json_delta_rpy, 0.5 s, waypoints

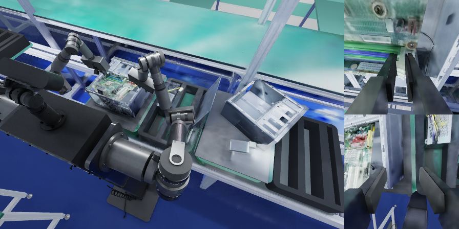R 430 -36 397, 26 28 -92, -6 -95 -31, 36. L 494 294 336, 19 -11 -98, -1 99 -11, 9. Camera -98 -430 1130, 49 19 -85, 37 -93 0

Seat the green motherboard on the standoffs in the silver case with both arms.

{"right": {"position": {"x": -26.3, "y": -100.3, "z": -58.4}, "rotation": {"roll": -6.7, "pitch": 2.1, "yaw": -1.5}}, "left": {"position": {"x": 17.7, "y": 25.3, "z": -93.5}, "rotation": {"roll": -2.5, "pitch": 17.7, "yaw": 2.2}, "grip": 0.00}}
